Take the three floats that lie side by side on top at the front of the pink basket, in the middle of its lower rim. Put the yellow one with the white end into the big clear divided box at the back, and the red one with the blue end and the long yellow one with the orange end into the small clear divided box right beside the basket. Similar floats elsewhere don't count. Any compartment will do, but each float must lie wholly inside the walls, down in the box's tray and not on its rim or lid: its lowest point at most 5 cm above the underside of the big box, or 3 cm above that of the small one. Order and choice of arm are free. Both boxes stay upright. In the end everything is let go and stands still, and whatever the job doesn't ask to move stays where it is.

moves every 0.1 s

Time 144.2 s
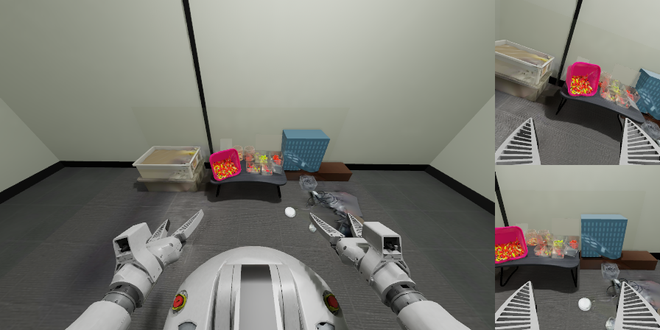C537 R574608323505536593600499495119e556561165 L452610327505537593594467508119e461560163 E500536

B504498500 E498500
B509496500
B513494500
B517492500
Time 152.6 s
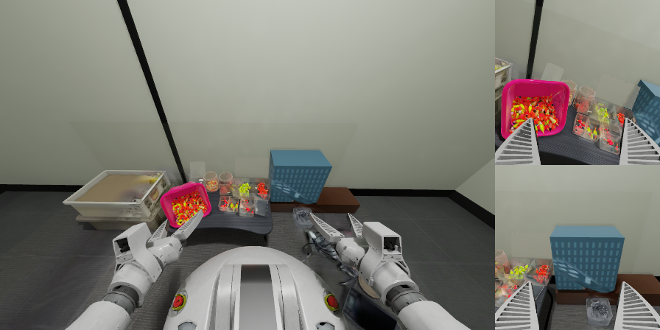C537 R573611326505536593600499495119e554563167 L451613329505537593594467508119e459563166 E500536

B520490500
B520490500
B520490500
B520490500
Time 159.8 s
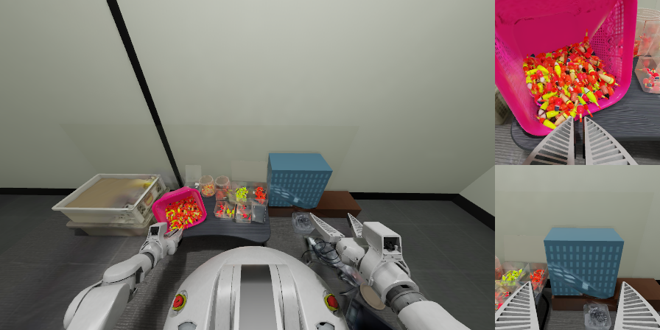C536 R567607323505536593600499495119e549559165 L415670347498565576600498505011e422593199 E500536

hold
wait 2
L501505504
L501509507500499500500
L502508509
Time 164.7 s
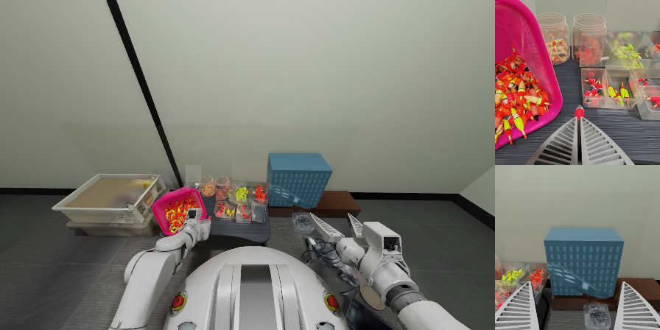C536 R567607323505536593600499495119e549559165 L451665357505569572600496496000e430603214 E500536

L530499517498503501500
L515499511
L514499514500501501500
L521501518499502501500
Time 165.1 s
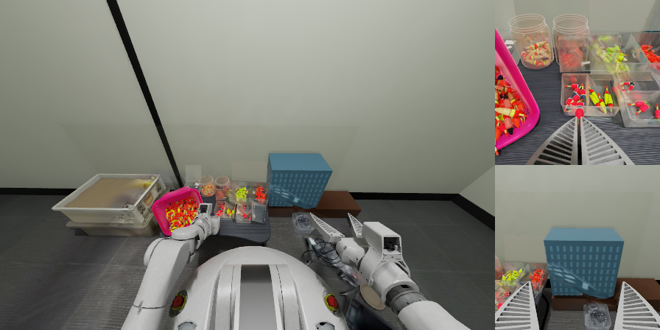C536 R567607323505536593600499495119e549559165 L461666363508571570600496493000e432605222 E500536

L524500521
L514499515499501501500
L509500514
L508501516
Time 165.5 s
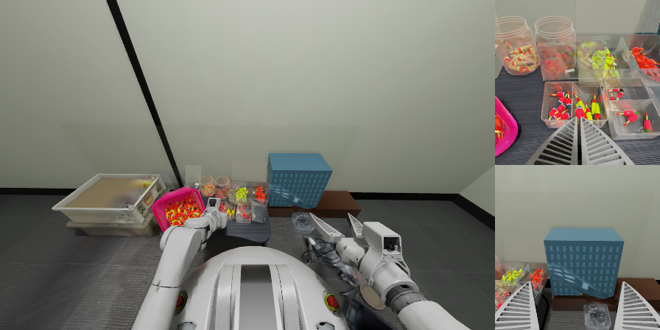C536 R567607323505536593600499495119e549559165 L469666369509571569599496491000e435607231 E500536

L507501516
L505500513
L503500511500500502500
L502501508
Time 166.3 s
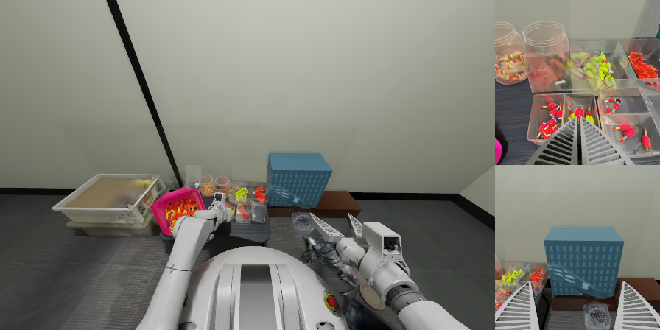C536 R567607323505536593600499495119e549559165 L473666376509572569599497490000e438608238 E500536

L501501505
L500501504
L498500502
L497500501
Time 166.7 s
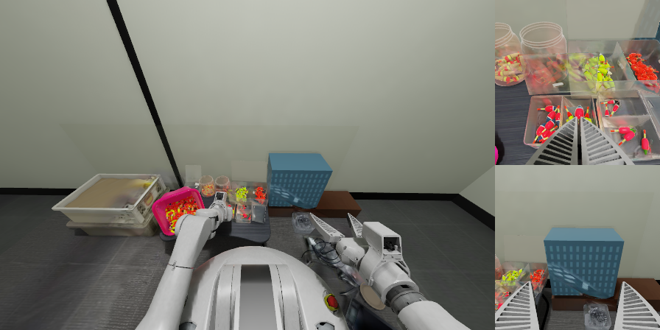C536 R567607323505536593600499495119e549559165 L474666377510572569599497490000e438608240 E500536

L497501501
L497501501
L497500501
L499500500
hold
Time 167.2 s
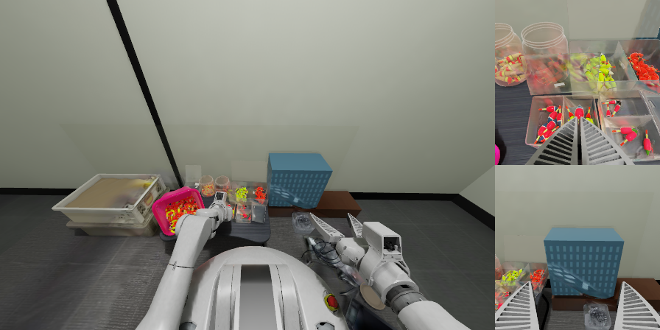C536 R567607323505536593600499495119e549559165 L473666377509572569599497490000e438608240 E500536

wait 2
L501508504499501500500
L501515507
L502514508
L502508505
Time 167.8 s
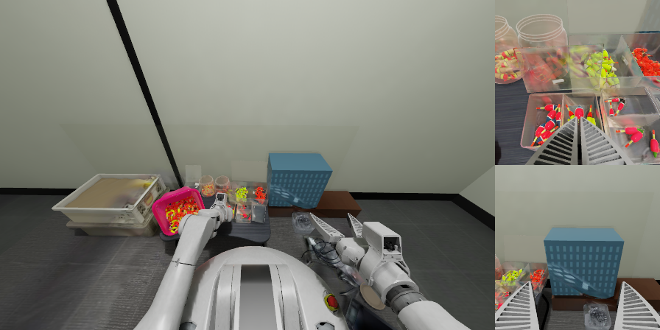C536 R567607323505536593600499495119e549559165 L473671379509572568599498490000e438608242 E500536

L502506504
L502507504
L502508504
L502506504
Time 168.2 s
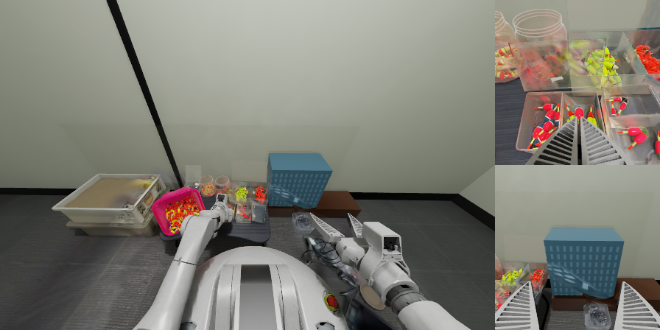C536 R567607323505536593600499495119e549559165 L473674380509572568599498490000e438608243 E500536

L502505503
L502504503
L502504503
L502504503
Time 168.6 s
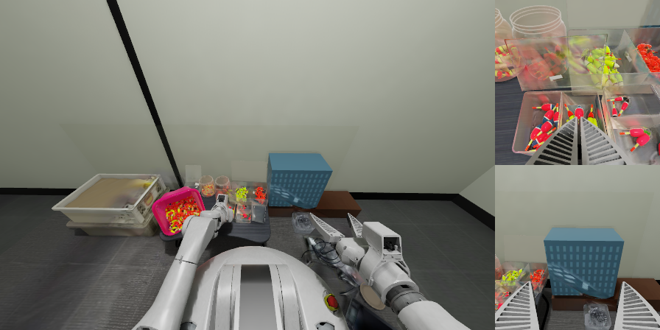C536 R567607323505536593600499495119e549559165 L473676381509572568599498490000e438608244 E500536

L502503503
L502502502
L502500501
L502500501
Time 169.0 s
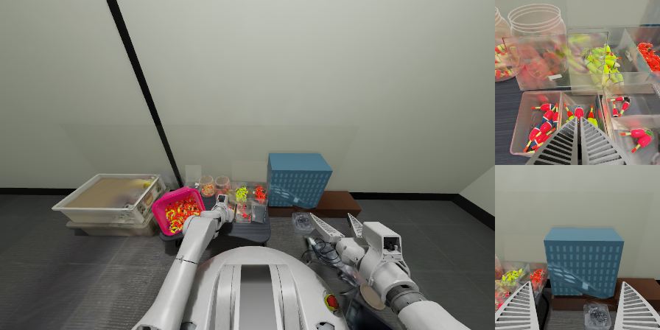C536 R567607323505536593600499495119e549559165 L473676381509572568599498490000e438608244 E500536

L502500501
hold
hold
L501500500500501499514
L500500500499501499510
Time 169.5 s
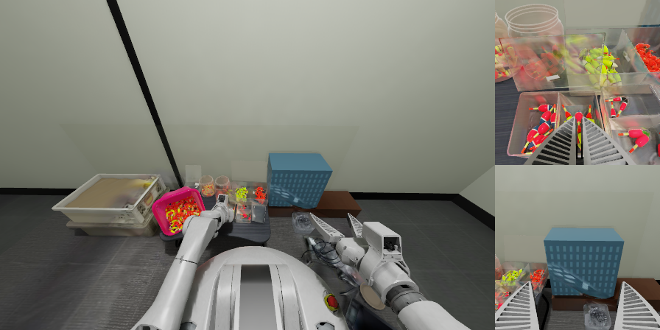C536 R567607323505536593600499495119e549559165 L474676382510572568599497489008e438608244 E500536

hold
hold
hold
hold
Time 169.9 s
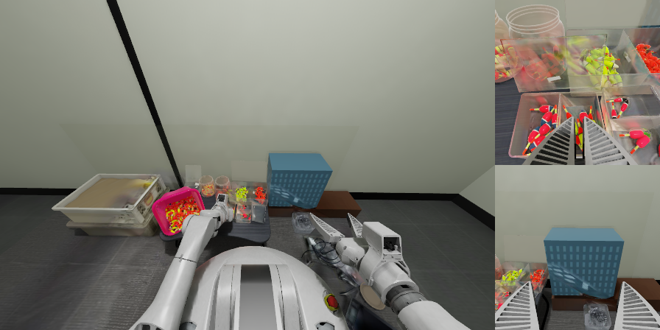C536 R567607323505536593600499495119e549559165 L474676382510572568599497489010e438608245 E500536

L500496497
L500491495
L499488490
L498486485
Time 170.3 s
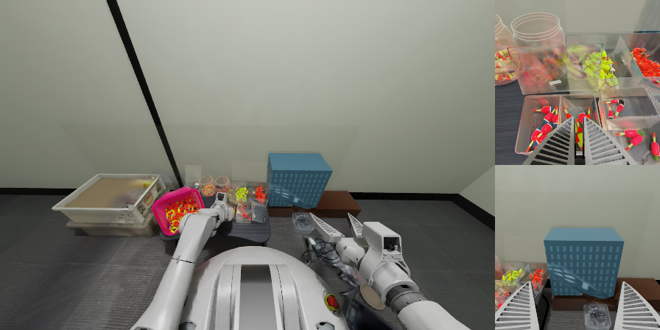C536 R567607323505536593600499495119e549559165 L474672380510572568599496489010e437608243 E500536

L497481478
L495476472
L496487480
L498499491
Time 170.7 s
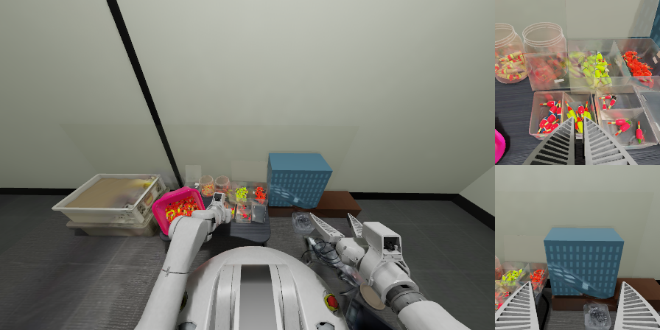C536 R567607323505536593600499495119e549559165 L473664372511572568599496488010e437608237 E500536

L499502497
L499502499
L499502499
L499502499
hold
L488502490501495501500
L476503481502490501500
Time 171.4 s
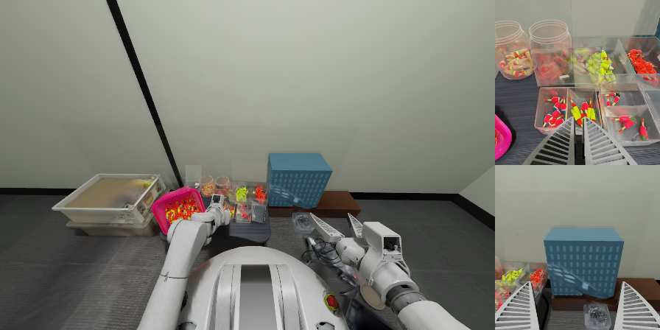C536 R567607323505536593600499495119e549559165 L470664370507572569600497493010e438608233 E500536

L472503477502488500500
L471504477502488500500
L470504477502487501500
L470504477502487501500
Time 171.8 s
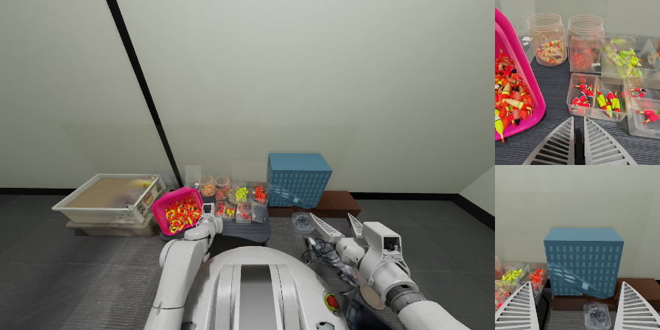C536 R567607323505536593600499495119e549559165 L459665362496570571600498508010e443606220 E500536

L468505481502488501500
L465505483502488501500
L466505485502488501500
L466506488502489501500e500495485
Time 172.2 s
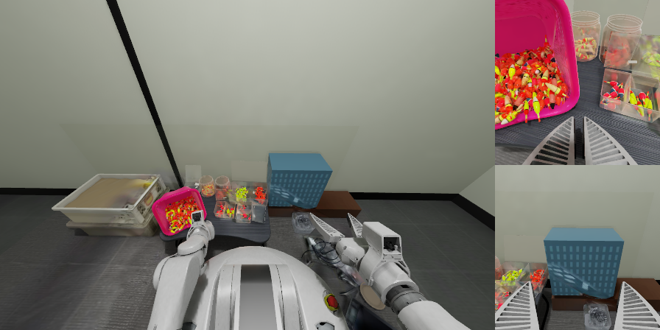C536 R567607323505536593600499495119e549559165 L445667356483568571597498525010e448604211 E500536

L465507490502489501500e496496489
L468506492502490501500
L481504495502494500500
L486503497501495499500
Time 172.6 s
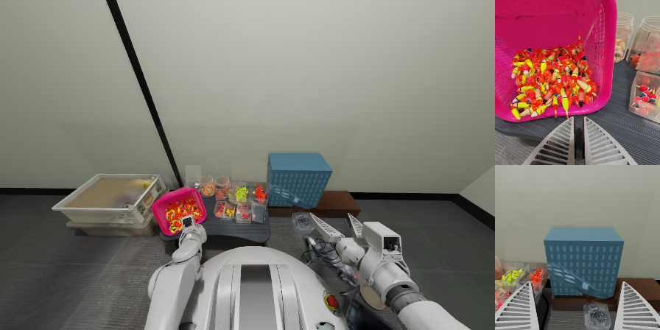C536 R567607323505536593600499495119e549559165 L432669352472566570592498538010e448603207 E500536

L484503497501495500500e493500499
L485503498501495500500e490500499
L486502499501496501500
L488501499501497501500
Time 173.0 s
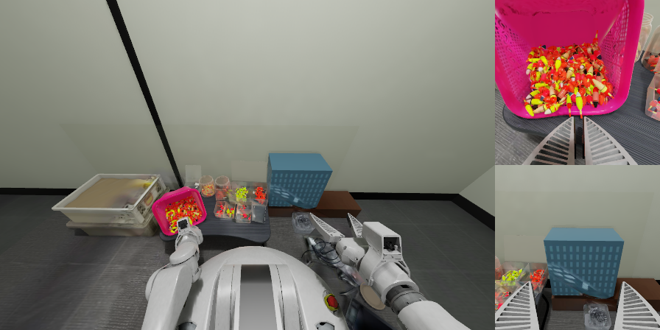C536 R567607323505536593600499495119e549559165 L426671351468565569590498544010e446602207 E500536

L491500500501498500500
L493500500501498500500
L495501500e491500500
L495501499501498500500e489500501
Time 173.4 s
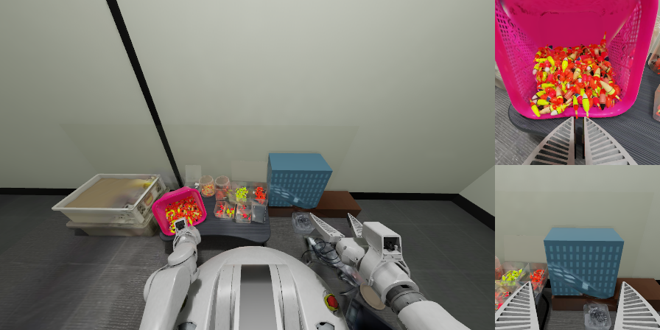C536 R567607323505536593600499495119e549559165 L423671351466565568588497547010e444602207 E500536

L495500500
L496501500500499500500
L496501500
L498500500
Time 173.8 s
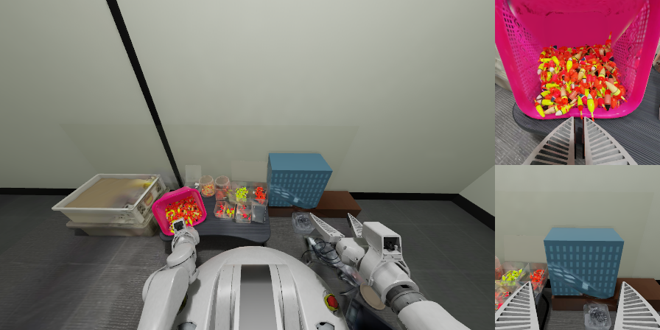C536 R567607323505536593600499495119e549559165 L422671350465565568588498548010e443602207 E500536

hold
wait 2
L498504506501498500500
L497507510501496500500
L496506512501496500500
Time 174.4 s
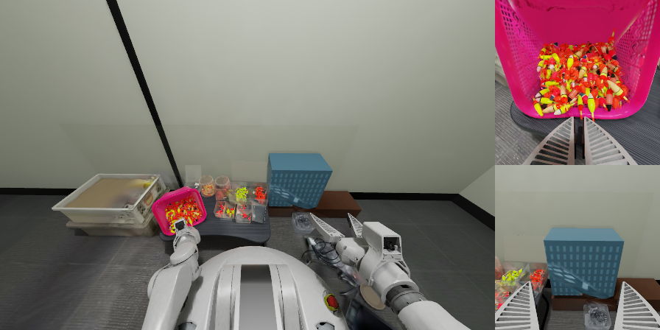C536 R567607323505536593600499495119e549559165 L421674352463565567586497551010e444603209 E500536

L497501509
L496500507500498501500e493503508
L496502506e491503509
L498502508501499500500
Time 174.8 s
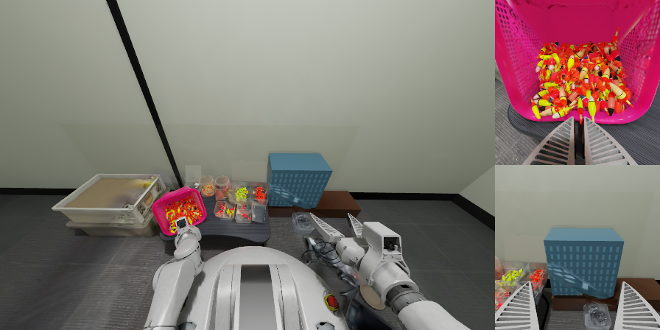C536 R567607323505536593600499495119e549559165 L420675354461565566585497553010e443604213 E500536

L498501506
L498501506501498500500
L499502506
L499502506e495502507
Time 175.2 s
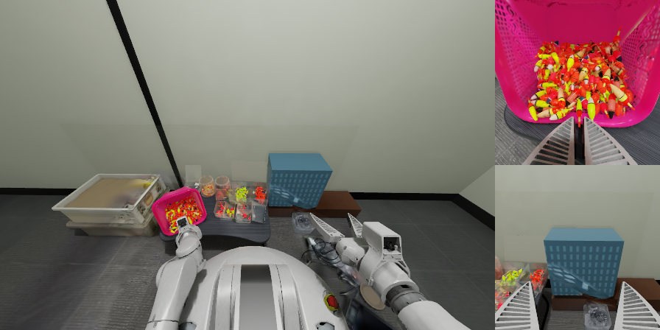C536 R567607323505536593600499495119e549559165 L420676356460565565584497554010e443605215 E500536

L499500504e493501506
L499499503
L499499502
L500499502
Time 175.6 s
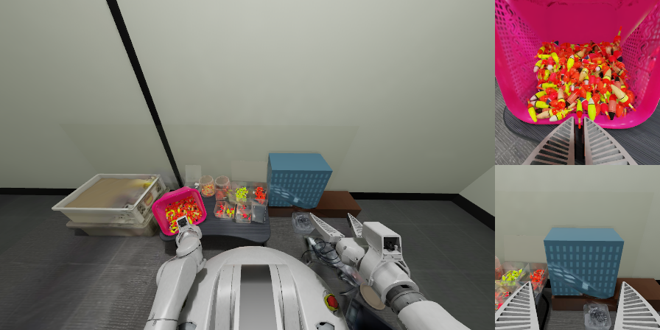C536 R567607323505536593600499495119e549559165 L419677357460564565584497554010e442605215 E500536

L500499502
L500499502
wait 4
L500500500500499500495
L500500500500499500495
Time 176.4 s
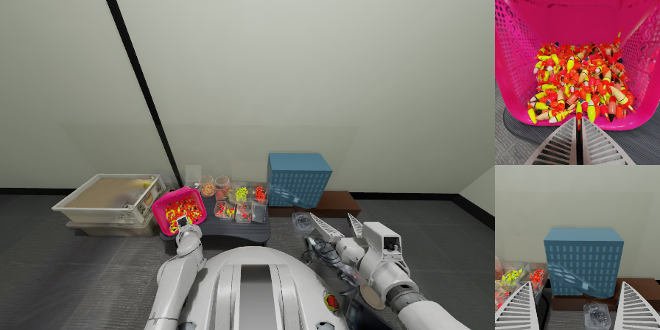C536 R567607323505536593600499495119e549559165 L419676357460564565584497555003e442605216 E500536

L500500500500500500496
hold
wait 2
L502496497500500500508
L504491495
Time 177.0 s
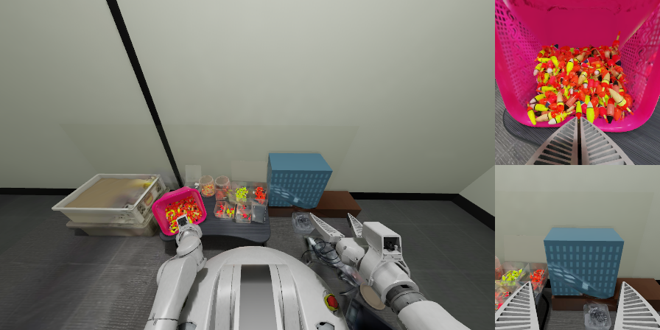C536 R567607323505536593600499495119e549559165 L420675357460564566584496555000e442605215 E500536

L507487491
L509485489
L521483491498504500500
L532481494497509500500
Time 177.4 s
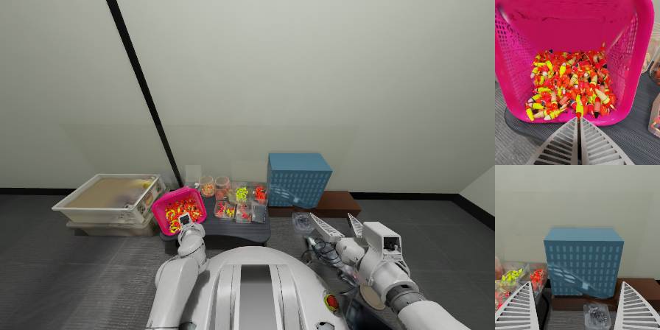C536 R567607323505536593600499495119e549559165 L428667354463565567586496551000e443604212 E500536

L534488500497513500500
L533496505496515500500
L524500505497511500500
L525498508498512500500
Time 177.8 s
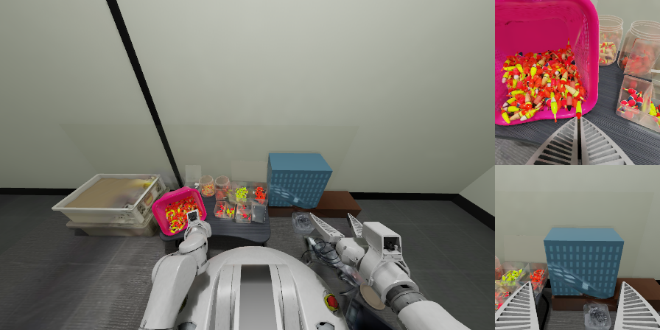C536 R567607323505536593600499495119e549559165 L440666356475568569594498535000e439604213 E500536

L533498509498515499500
L525498507498511500500
L524498509498511500500
L532498512497514499500
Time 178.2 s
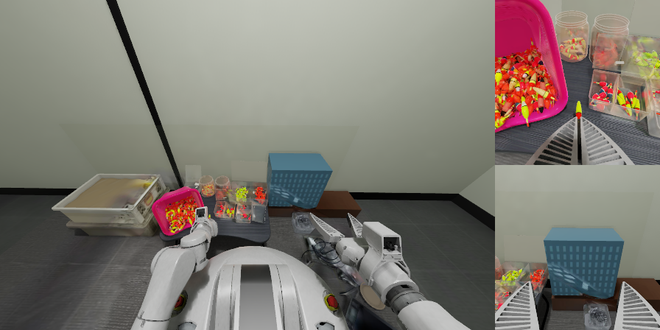C536 R567607323505536593600499495119e549559165 L452665358489570570598498518000e434605218 E500536

L526497511498512500500
L524497515499511500500
L528500518498512499500
L527500519498512500500
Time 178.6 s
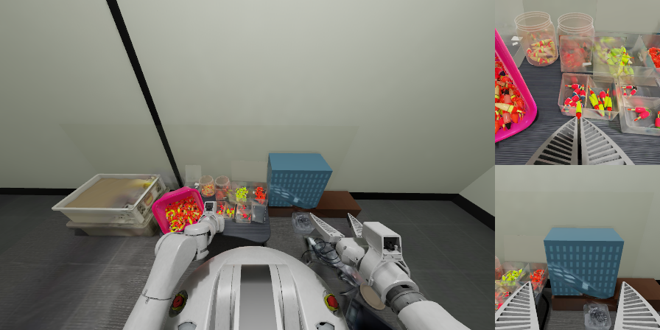C536 R567607323505536593600499495119e549559165 L464665364501572569600497501000e430606227 E500536

L515499512499507500500
L509500513499504500500
L510502514499503500500
L511501515499503500500
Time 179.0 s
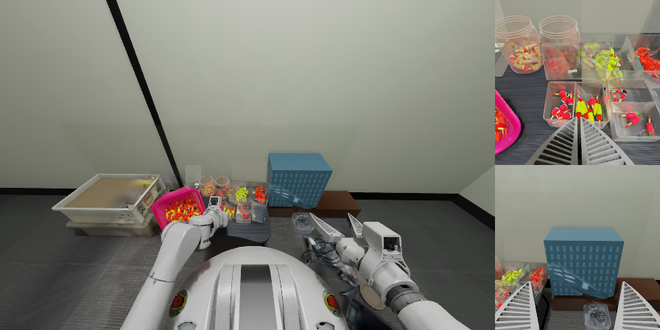C536 R567607323505536593600499495119e549559165 L468665369505573568600497495000e428606235 E500536

L509501512499503500500e492498519
L508500510e491497516
L501500510500501501500
L503500508
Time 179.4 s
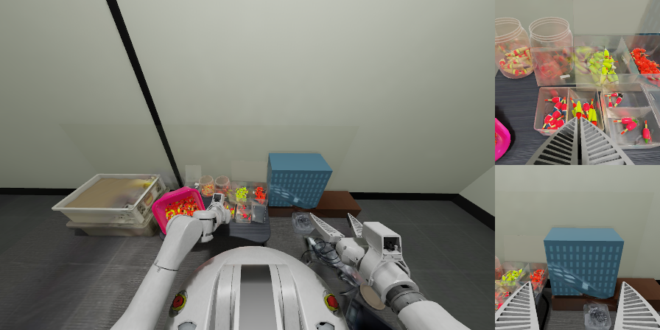C536 R567607323505536593600499495119e549559165 L471665372507573567600497492000e426605241 E500536

L503500506500501500500
L504501504
L504501504500502499500
L504501505e493497508
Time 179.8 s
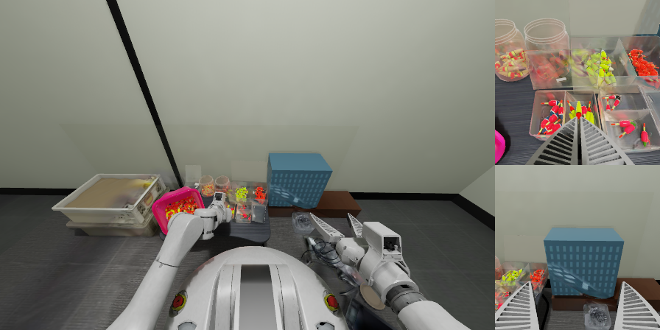C536 R567607323505536593600499495119e549559165 L473666374509573567599497491000e426605243 E500536

L502500505
L500500503
hold
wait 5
L500508504
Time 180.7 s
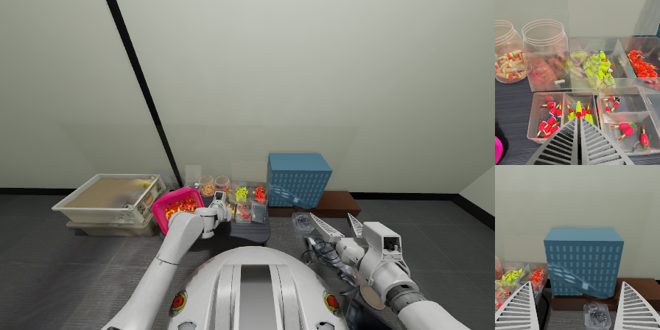C536 R567607323505536593600499495119e549559165 L473666375509573567599497490000e425605245 E500536

L500514507
L498513507500501501500
L497507505
L497506505
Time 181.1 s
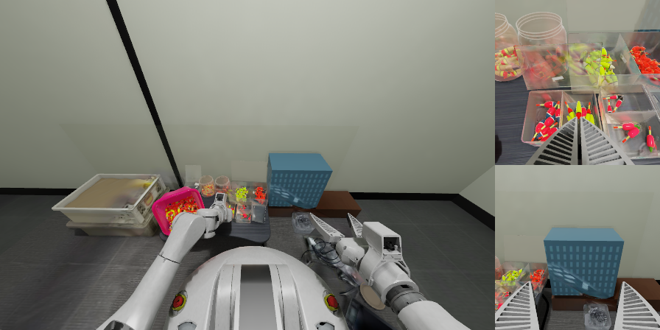C536 R567607323505536593600499495119e549559165 L473670377509574567599497490000e424604246 E500536

L499507505
L498507504
L498505504
L498505503
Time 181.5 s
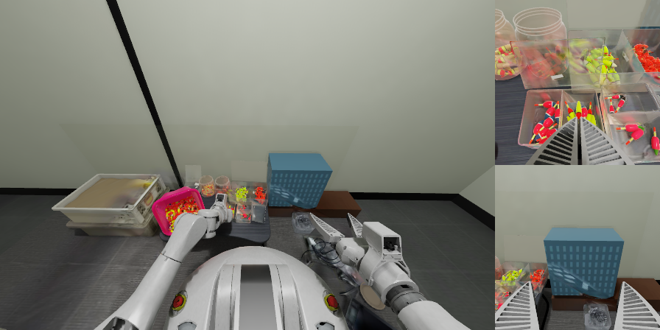C536 R567607323505536593600499495119e549559165 L473673378509574567599497490000e423604248 E500536

L499504503
L499504503e496498505
L499504503e496498505
L498503503
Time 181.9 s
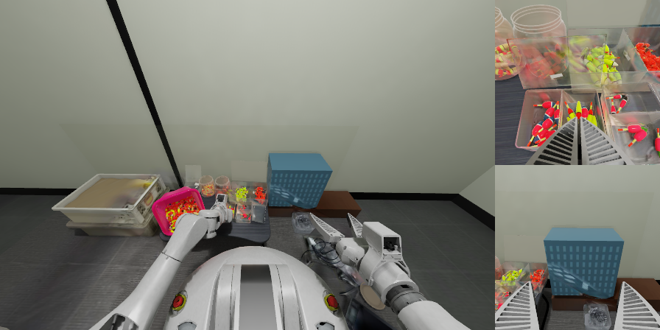C536 R567607323505536593600499495119e549559165 L473675379509573567599497489000e423603249 E500536

L499502501
hold
hold
hold
L500500500500500500514
